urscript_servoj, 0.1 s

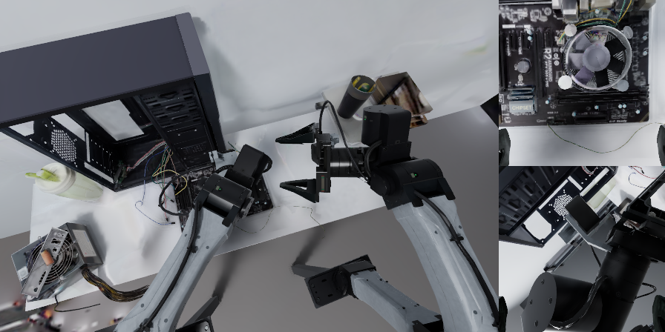R joints -8 71 70 -44 -66 91, 297 -137 333, 41 86 -29, -71 11 -70, 98. L joints -46 108 103 -68 -14 -41, 319 -21 183, 36 -2 -93, -5 -100 1, 98. Camera 149 -10 771, 35 -12 -93, -33 -95 0
servoj([-0.1391, 1.2332, 1.2279, -0.7746, -1.1488, 1.5938]) # right
rq_move(0) # right
servoj([-0.8053, 1.8924, 1.7912, -1.1925, -0.2451, -0.7219]) # left
rq_move(1) # left

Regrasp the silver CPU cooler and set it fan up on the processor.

servoj([-0.8050, 1.8948, 1.7814, -1.1910, -0.2440, -0.7200]) # left
rq_move(0) # left
